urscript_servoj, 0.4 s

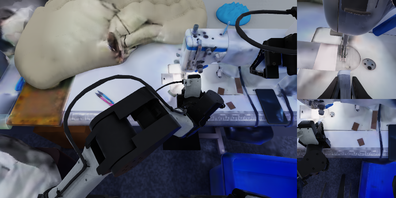R joints -12 78 99 -85 -7 -12, 275 -270 317, 45 2 -89, 2 -100 -1, 98. L joints -55 137 80 26 -49 -34, 416 -154 38, 94 -3 -34, 2 -99 14, 16. Camera 48 2 571, 51 1 -86, 1 -100 0
servoj([-0.2129, 1.3551, 1.7222, -1.4831, -0.1169, -0.2090]) # right
rq_move(0) # right
servoj([-0.9675, 2.3987, 1.3876, 0.4595, -0.8611, -0.5857]) # left
rq_move(215) # left

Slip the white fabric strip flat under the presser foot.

servoj([-0.9545, 2.4319, 1.3850, 0.4487, -0.8571, -0.5815]) # left
rq_move(224) # left
